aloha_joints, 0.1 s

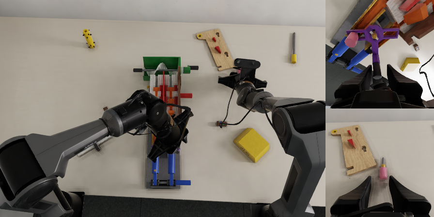R joints 13 120 -56 35 -23 -20, 479 -238 19, 75 -7 -66, -9 -100 0, 34. L joints -52 97 -68 -24 57 -89, 175 -19 140, -13 -35 -93, 79 -60 12, 30. Camera -3 12 840, 38 3 -93, 5 -100 -1
[-0.916, 1.699, -1.190, -0.412, 0.987, -1.559, 0.32, 0.229, 2.102, -0.970, 0.605, -0.407, -0.349, 0.36]

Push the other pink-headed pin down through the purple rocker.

[-0.914, 1.698, -1.167, -0.430, 0.974, -1.536, 0.33, 0.214, 2.121, -0.990, 0.589, -0.426, -0.337, 0.37]
